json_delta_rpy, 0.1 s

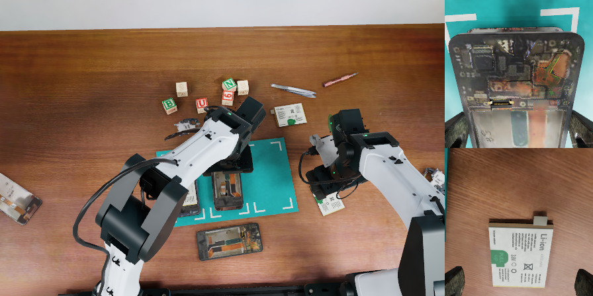R 256 -231 56, 0 0 -100, 33 -94 0, 80. L 307 15 43, 0 0 -100, 6 -100 0, 70. Camera 37 46 907, 35 -3 -94, -3 -100 1

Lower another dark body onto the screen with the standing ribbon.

{"right": {"grip": 0.87}, "left": {"grip": 0.68}}
